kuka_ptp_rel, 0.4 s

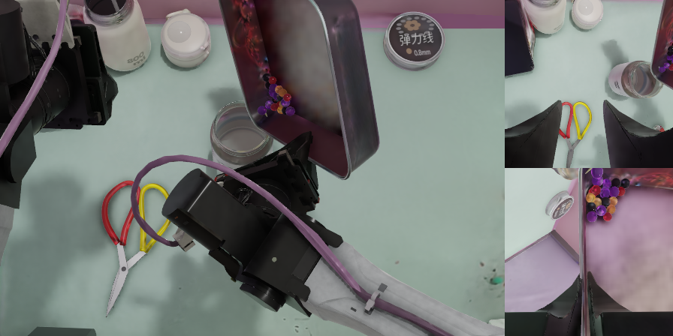R joints 59 75 54 -40 48 -69, 268 -60 199, 81 -10 -58, 55 46 69, 3. L joints 0 68 76 -51 11 -6, 305 177 266, 71 -20 -67, -8 -98 20, 41. Camera -1 -12 954, 30 1 -95, 4 -100 0

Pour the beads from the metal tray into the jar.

R: PTP_REL {A1 3.07, A2 2.95, A3 -0.19, A4 0.04, A5 5.84, A6 -0.15}
R: GRIP(0.0)
L: GRIP(41.0)
